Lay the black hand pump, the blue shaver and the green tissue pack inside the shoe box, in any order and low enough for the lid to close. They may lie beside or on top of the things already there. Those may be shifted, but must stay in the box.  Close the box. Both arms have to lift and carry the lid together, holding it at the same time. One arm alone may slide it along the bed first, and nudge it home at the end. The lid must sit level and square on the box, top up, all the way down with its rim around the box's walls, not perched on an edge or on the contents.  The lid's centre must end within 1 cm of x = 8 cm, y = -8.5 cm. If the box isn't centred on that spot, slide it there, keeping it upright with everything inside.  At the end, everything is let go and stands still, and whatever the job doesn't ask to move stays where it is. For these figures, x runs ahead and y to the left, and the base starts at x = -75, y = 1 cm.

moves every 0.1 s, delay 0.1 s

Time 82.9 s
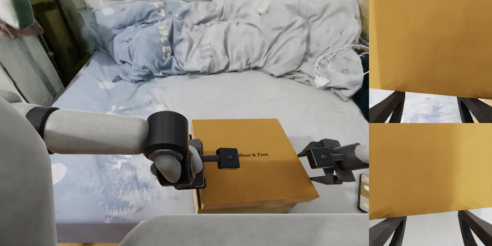C545 R579614316455585527492466594059e613510243 L504609310521592533505532406059e422534281

R467499504500496506500 L512497504502503495500
R466495505501496506500 L510494505502503495500
R465494506501495506500 L508495505502503495500e500483497
R466493504501495504500 L509499503502503493500e500485496
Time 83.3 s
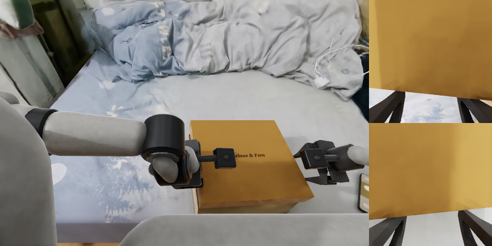C545 R577617318456585527492466594059e614512245 L502611312522592534505533406059e422533280

R468493502501495503500 L511501502502503492500
R470493501501495502500 L512504500501504492500
R470493500501495502500 L512505500501504492500
R469494500500495503500 L512504499500503493500
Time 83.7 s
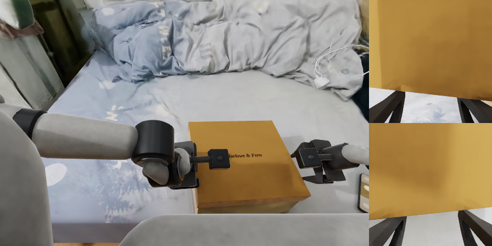C545 R577617318459587527491467594059e614512246 L502614313527590534506533406059e421530278

R470495501499495504500 L512502499499503494500
R470496501498495504500 L513500500498503495500
R470496501497496505500 L513498500497503495500
R471497501496496506500 L514498500497502495500e506493506
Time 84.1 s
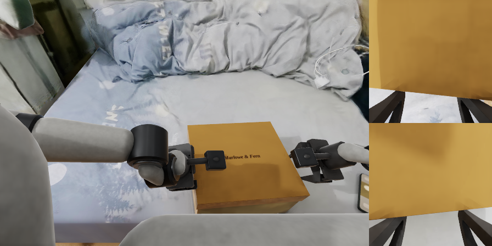C545 R576618319462589524490470595059e614513247 L501617313529591530507529405059e420530277

R472499501497495506500 L515499500498502495500e507493507
R474504499498495506500 L517501500500503496500
R475507498499496506500 L518505498501504496500
R477510496500496506500 L520507496501504496500
